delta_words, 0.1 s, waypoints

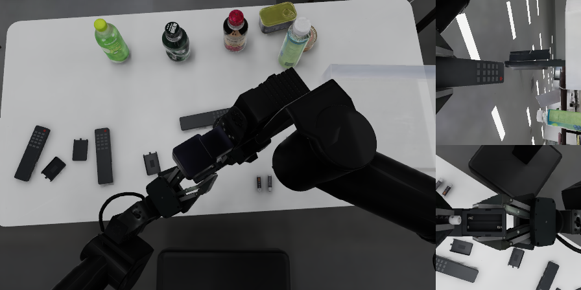R 7 602 105, -24 96 -16, -57 -1 82, 10. L -37 638 80, 78 -32 53, -56 0 83, 38. Camera 853, -2 98 20, 100 2 0

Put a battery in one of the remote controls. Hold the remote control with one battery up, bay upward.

R near 1 tipaway 0 close 10 L left 2 up 3 away 2 tipaway 0 close 16
